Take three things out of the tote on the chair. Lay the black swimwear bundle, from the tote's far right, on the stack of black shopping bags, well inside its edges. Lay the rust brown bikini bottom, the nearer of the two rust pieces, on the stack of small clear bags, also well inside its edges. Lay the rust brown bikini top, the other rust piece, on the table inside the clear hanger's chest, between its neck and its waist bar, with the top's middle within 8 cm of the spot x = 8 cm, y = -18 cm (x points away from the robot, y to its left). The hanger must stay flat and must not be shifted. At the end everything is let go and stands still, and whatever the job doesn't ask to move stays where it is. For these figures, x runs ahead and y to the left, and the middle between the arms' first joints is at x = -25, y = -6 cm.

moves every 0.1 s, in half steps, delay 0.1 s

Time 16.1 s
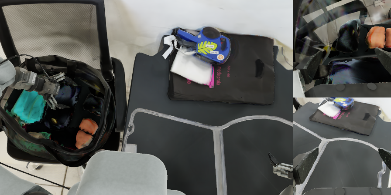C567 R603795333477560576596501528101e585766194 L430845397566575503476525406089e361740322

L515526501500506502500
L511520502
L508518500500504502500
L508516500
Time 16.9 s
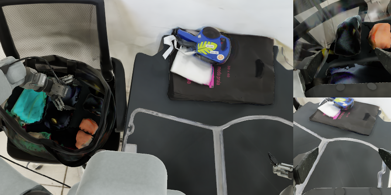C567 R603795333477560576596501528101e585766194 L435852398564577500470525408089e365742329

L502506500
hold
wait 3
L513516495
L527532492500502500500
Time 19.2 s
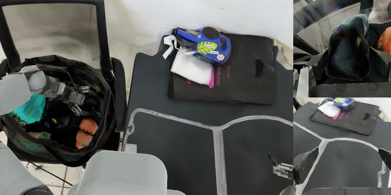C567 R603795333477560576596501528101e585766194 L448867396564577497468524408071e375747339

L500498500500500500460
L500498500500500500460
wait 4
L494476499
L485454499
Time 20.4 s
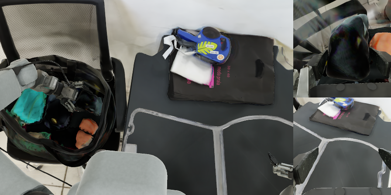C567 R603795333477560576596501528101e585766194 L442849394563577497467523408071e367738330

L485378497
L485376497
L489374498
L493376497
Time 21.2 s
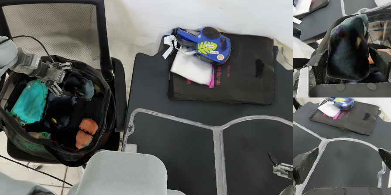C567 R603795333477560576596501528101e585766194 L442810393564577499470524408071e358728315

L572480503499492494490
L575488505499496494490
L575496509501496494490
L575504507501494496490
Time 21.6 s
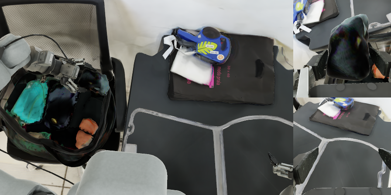C567 R603795333477560576596501528101e585766194 L455806395568574503476525406071e359727318

L577504505499494496490
L578502504499494496490
L575504505499494496490
L575504505499496494490
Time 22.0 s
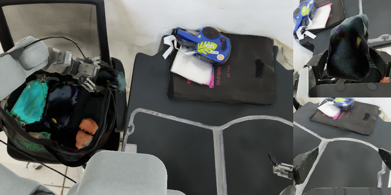C567 R603795333477560576596501528101e585766194 L470806397569572506482526405071e363726324

L577506505499496494490
L575506507499494496490
L575506505499494496490
L577506506501494494490
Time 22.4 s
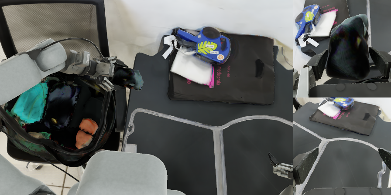C567 R603795333477560576596501528101e585766194 L484807399571570509488526404071e369726331

L575508505499494494490
L574510503499496496490
L577510506499496496490
L575510507499496496490
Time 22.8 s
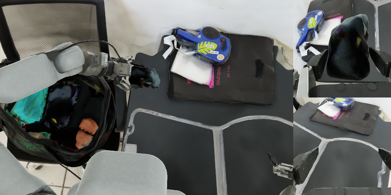C567 R603795333477560576596501528101e585766194 L499809400573567512493526404071e376727339

L571512510499494496490
L573512509501494496490
L573512509
L573512507499496496490
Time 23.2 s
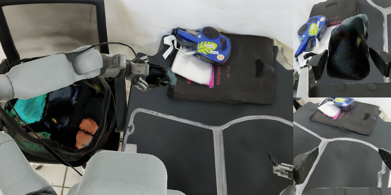C567 R603795333477560576596501528101e585766194 L513811402574565515497526403071e384729346

L574512513499494496490
L571516510499494496490
L573514509499494496490e549530531
L574516511499494496490
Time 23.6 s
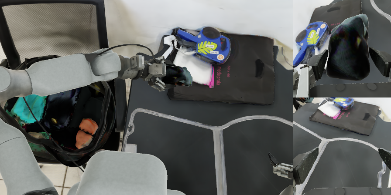C567 R603795333477560576596501528101e585766194 L527814403575564518501526403071e394733353

L573514509501496496490
L571514510501496496490
L572514512499494496490
L574514511499494496490
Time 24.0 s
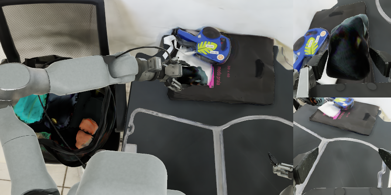C567 R603795333477560576596501528101e585766194 L543817405576562521506525403071e407739358

L574514511499494496490
L574516513499494496490
L572516512499494496490
L572514512501494496490
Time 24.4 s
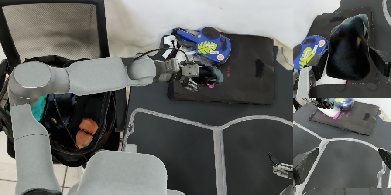C567 R603795333477560576596501528101e585766194 L555820407576561523509525404071e417743361

L572514514501494496490
L572514512499494496490
L570522512499494496490
L568528512499492494490
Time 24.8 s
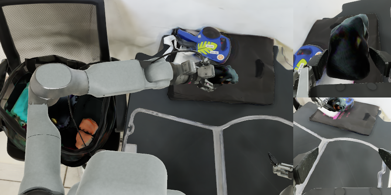C567 R603795333477560576596501528101e585766194 L569823409577559526513525404071e430748362

L562530512499492494490
L539518508e544510497
L524520507e534504497
L517526511
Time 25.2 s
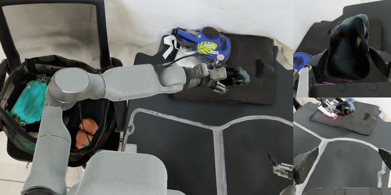C567 R603795333477560576596501528101e585766194 L580828409578557528517523404071e440753362

L518530507
L517526503
L513518501
L509516502
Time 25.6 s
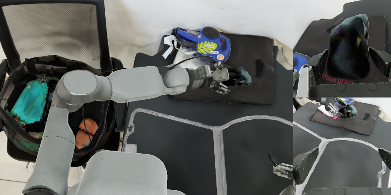C567 R603795333477560576596501528101e585766194 L582833411577557528518524404071e445756361

L506516501
L506516501
L508514498
L508512500
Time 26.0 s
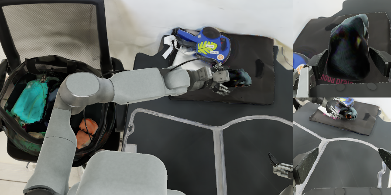C567 R603795333477560576596501528101e585766194 L583836411577557529517524405071e446759360

L508508498
L504504501
L504500499
L504498499
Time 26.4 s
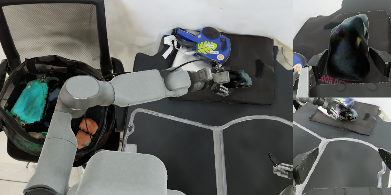C567 R603795333477560576596501528101e585766194 L584838411577557528518524404071e446762360

L504498499
L504498499
hold
hold
hold
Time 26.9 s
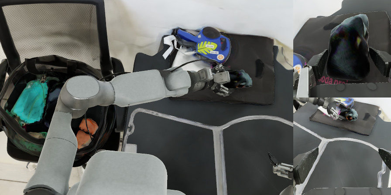C567 R603795333477560576596501528101e585766194 L584837411577557528518524404071e446763360

hold
L500500500500500500520
L500500500500500500520
L500500500500500500518
L500502500500500502506
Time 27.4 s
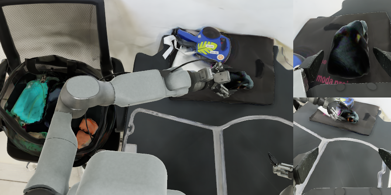C567 R603795333477560576596501528101e585766194 L584837411577557528518524404087e446763360

hold
hold
hold
L484486493
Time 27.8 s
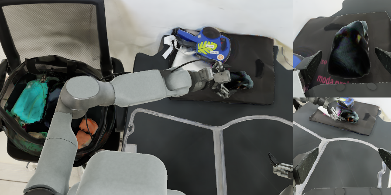C567 R603795333477560576596501528101e585766194 L584837411577557529518524405090e445763360

L469470488
L459450488e448450515
L460442484e448442515
L457440480496498501500
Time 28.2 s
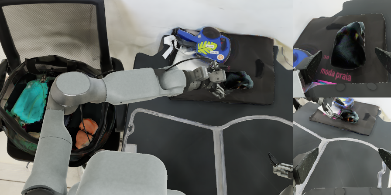C567 R603795333477560576596501528101e585766194 L578831409577557529518523404090e438758361

L452440477490492502500
L446424475486486503500
L442410467483484506500e439434500
L446408468482486504500e446428497
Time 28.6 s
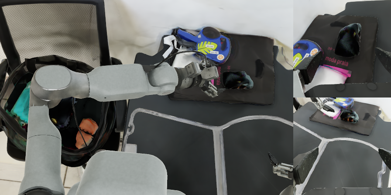C567 R603795333477560576596501528101e585766194 L567820405573562529526515405090e427749362

L452414473486488503500
L464442483491490504500
L479460488496494501500
L492480491e495470497
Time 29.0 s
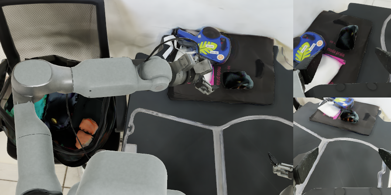C567 R603795333477560576596501528101e585766194 L559807400568567529534506406090e419739362

L496492499e500474498
L496498503
hold
hold
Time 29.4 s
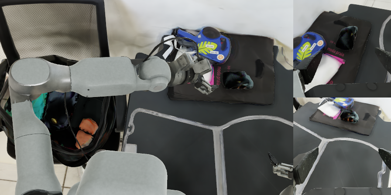C567 R603795333477560576596501528101e585766194 L558805400568567529535506406090e418735361

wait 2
L478498494496498503500
L455500489495494505500
L436498489493490506500
L431500482491490504500e454458483
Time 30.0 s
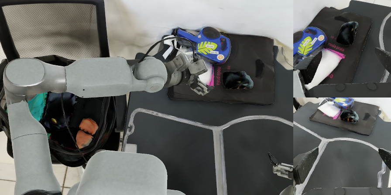C567 R603795333477560576596501528101e585766194 L552806398566569529537504407090e414734360

L431498482493490504500e455448481
L425502485495490507500
L425504483493490508500
L429504482491492506500
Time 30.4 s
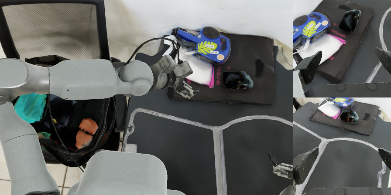C567 R603795333477560576596501528101e585766194 L538806395561573530544500410090e405727356

L429502482491492506500e457458472
L427502483491490506500e459450470
L427500484493490506500
L425502485493490506500
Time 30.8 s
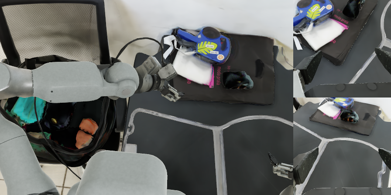C567 R603795333477560576596501528101e585766194 L524806392557577529549496413090e396721351

L425504481491490506500e458466464
L429502482491490506500e464460465
L427500484493490506500
L425502483493488506500
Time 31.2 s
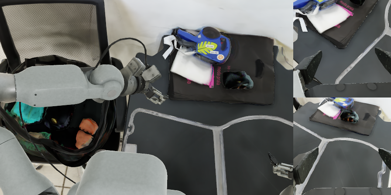C567 R603795333477560576596501528101e585766194 L510806388552581528556493417090e388715345

L427504481493488506500e463472459
L430502480491490506495e469464457
L427502483491490506495
L427502484493490506500
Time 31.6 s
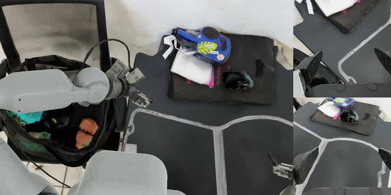C567 R603795333477560576596501528101e585766194 L496807385546584527562491422088e380710337

L427502483491490506500e466476454
L427502483491490506500e471470451
L428500486493490506500
L427502483491488506500
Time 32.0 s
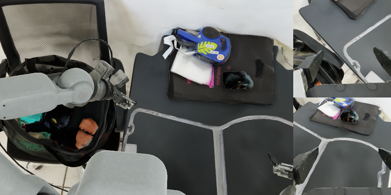C567 R603795333477560576596501528101e585766194 L481807381541588525568489427085e373707327

L428502480491488504500e473480448
L431502484493490504500e479474449
L425502483493490506500
L425502483491488506500
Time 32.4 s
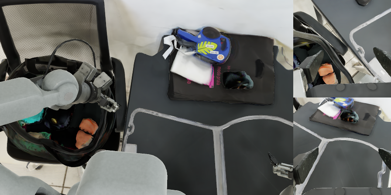C567 R603795333477560576596501528101e585766194 L467808378536591522573487433085e367704318

L429502484491488506500e480490451
L431504484491488506500e496464452
L427506483491488506500
L427508483491490506500
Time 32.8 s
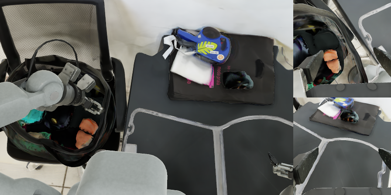C567 R603795333477560576596501528101e585766194 L453809374531593519578486440085e364702308

L431520482491488508495e512460469
L431530482490486510495e514464481
L436534479488486509500
L449546480491488504500
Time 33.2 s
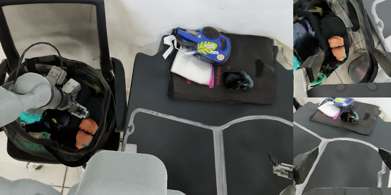C567 R603795333477560576596501528101e585766194 L440813370525596515584487447081e365695303

L458556482495492503500e514486509
L463562479495494503500e524476519
L471568477495496505500
L483576479495496503500
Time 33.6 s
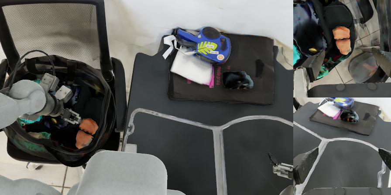C567 R603795333477560576596501528101e585766194 L432823367522597513587487452081e367693305

L491576477e526502556
L498574482496498501500e533502563
L496576482495498503500
L499572484
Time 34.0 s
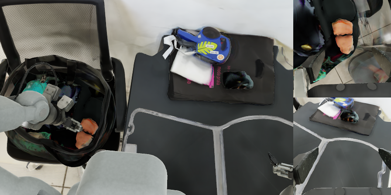C567 R603795333477560576596501528101e585766194 L432837364521597511588486454081e371695314

L500546492
L501536494498498502500
L502536498
L503536493
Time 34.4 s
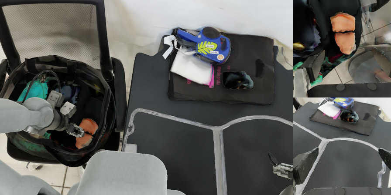C567 R603795333477560576596501528101e585766194 L432847363520597510588487455081e372701322

L501530494
L500522498
L500518498498498500500
L500516500
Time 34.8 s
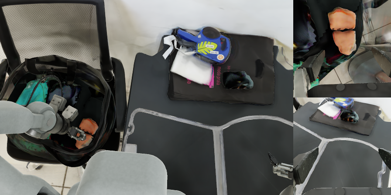C567 R603795333477560576596501528101e585766194 L432852361520598510589487456081e373704325

L500516500
L498516500
L498516500
L498512500
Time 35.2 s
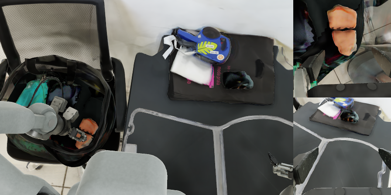C567 R603795333477560576596501528101e585766194 L433855361520598509589486456081e373706327

L498506500
hold
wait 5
L505520503
L508542507500502502500
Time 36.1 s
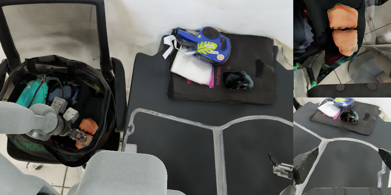C567 R603795333477560576596501528101e585766194 L433857361520598510589487456081e374708329

L509554504
L509550504
L507544503
L502526502
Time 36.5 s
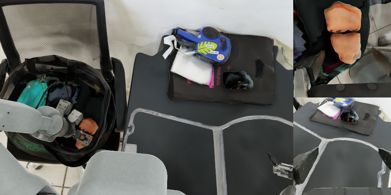C567 R603795333477560576596501528101e585766194 L434866363519598510589487455081e377714336

L502520500
L505520503
L502522502
L502518502
